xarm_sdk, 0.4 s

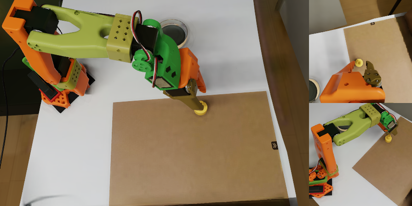R 142 -236 73, 24 -38 -89, -85 -53 0, 25. Camera 5 -337 476, 18 35 -92, 69 -71 -14
arm.set_servo_cartesian([141.8, -236.1, 73.1, -179.9, -26.9, -57.9])
arm.set_gripper_position(187)

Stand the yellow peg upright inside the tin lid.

arm.set_servo_cartesian([141.6, -234.5, 56.1, -179.8, -26.7, -58.1])
arm.set_gripper_position(185)
